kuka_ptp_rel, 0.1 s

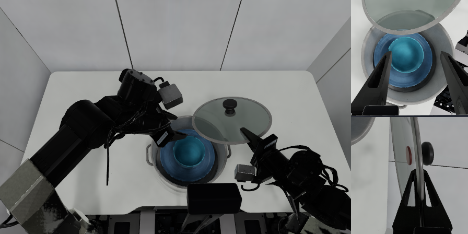R joints 45 66 -30 -24 -15 -85, 245 -148 221, 85 49 -21, 20 7 98, 6. L joints -41 99 -109 56 -23 11, 242 38 265, 21 -70 -68, -90 -42 15, 60. Camera 6 53 764, 47 -2 -88, -1 -100 1

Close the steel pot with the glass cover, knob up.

R: PTP_REL {A1 2.36, A2 1.04, A3 1.37, A4 -3.37, A5 -0.39, A6 -0.48}
R: GRIP(0.0)
L: PTP_REL {A1 0.10, A2 -0.20, A3 0.08, A4 -0.59, A5 -0.06, A6 -2.02}
L: GRIP(64.7)
